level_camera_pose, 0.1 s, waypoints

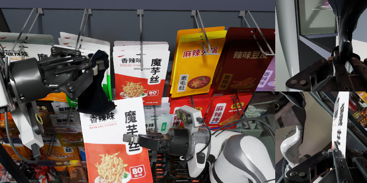R -16 613 364, -99 -13 2, -8 72 69, 8. L -65 349 376, 89 8 44, -45 0 90, 10. Camera 1326, 1 76 65, 100 -2 0
R496653341401487502492572569008 L484587344589508544455500590010

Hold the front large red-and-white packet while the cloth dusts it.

R497651341401486501490572569008 L484587344589509544456500590000
